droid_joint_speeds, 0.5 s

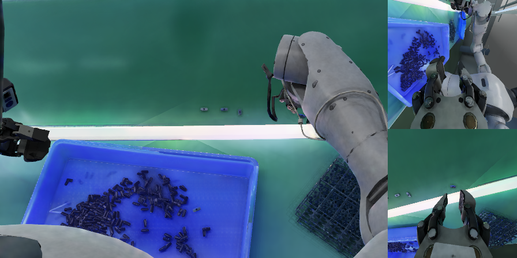R joints -27 -53 30 -66 -25 39 67, 553 -307 47, 27 -7 -96, -27 -96 0, 27. L joints 59 -31 -55 -89 -46 -5 -69, 382 184 209, 5 -95 -31, 2 -31 95, 28. Camera -3 -199 858, 53 14 -84, 7 -99 -12

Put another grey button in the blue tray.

[0.01, -0.09, 0.00, 0.21, 0.00, -0.13, -0.06, 0.77, 0.00, 0.00, 0.00, 0.00, 0.00, 0.00, 0.00, 0.77]
